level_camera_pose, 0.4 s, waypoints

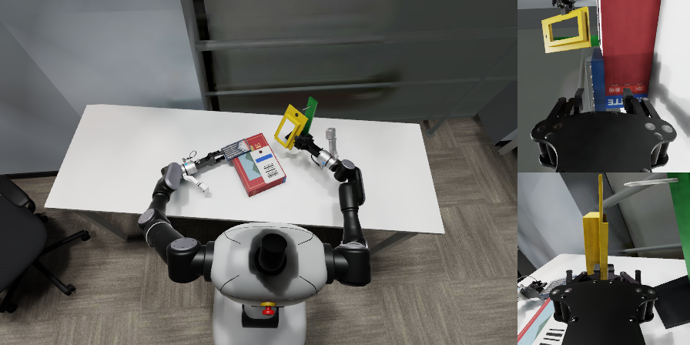R 199 1092 737, -70 6 71, 65 44 61, 9. L -150 1190 696, 89 5 45, -6 100 2, 45. Camera 1258, 2 89 45, 100 -2 0
R550773434430506571565544561009 L463798424589505545494600502045

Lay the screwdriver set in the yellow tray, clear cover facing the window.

R549770433429504571564546561000 L463796424589500546500600500044
